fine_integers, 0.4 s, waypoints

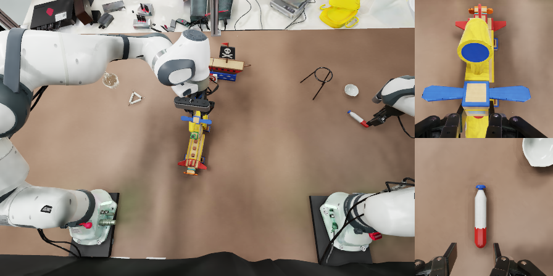R 390 -715 70, 0 1 -100, 69 -73 -1, 52. L 365 78 169, -27 6 -96, 16 99 1, 32. Camera 10 0 946, 31 4 -95, 1 -100 -4
38970,-71543,6950,-29080,-11591,6,5185,36477,7795,16923,-2238,-28545,-527,3175

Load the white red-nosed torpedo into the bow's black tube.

39122,-72298,3347,-29212,-11672,-14,5209,36477,7793,16922,-2238,-28541,-528,25
